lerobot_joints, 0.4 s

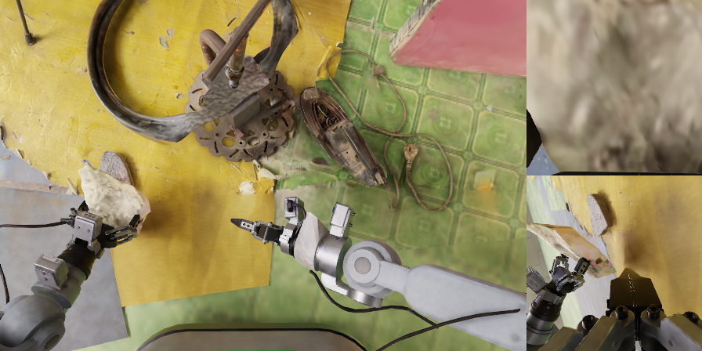R joints -33 43 -65 95 123 -1 -8, 278 39 150, 25 81 -52, -16 -50 -85, 0. L joints 64 -26 38 -91 -55 -23 -18, 328 298 91, 74 -25 -62, -32 -95 1, 101. Camera 298 3 909, 10 -3 -99, 0 -100 3
{"right_j1.pos": -33.1, "right_j2.pos": 43.1, "right_j3.pos": -64.6, "right_j4.pos": 95.3, "right_j5.pos": 122.8, "right_j6.pos": -0.7, "right_j7.pos": -7.8, "right_grip.pos": 0, "left_j1.pos": 64.4, "left_j2.pos": -25.8, "left_j3.pos": 38.3, "left_j4.pos": -90.5, "left_j5.pos": -54.9, "left_j6.pos": -22.9, "left_j7.pos": -17.9, "left_grip.pos": 100}

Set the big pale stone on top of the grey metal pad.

{"right_j1.pos": -33.1, "right_j2.pos": 43.1, "right_j3.pos": -64.6, "right_j4.pos": 95.3, "right_j5.pos": 122.8, "right_j6.pos": -0.7, "right_j7.pos": -7.8, "right_grip.pos": 0, "left_j1.pos": 61.5, "left_j2.pos": -25.2, "left_j3.pos": 36.6, "left_j4.pos": -88.3, "left_j5.pos": -60.1, "left_j6.pos": -18.5, "left_j7.pos": -14.4, "left_grip.pos": 61}
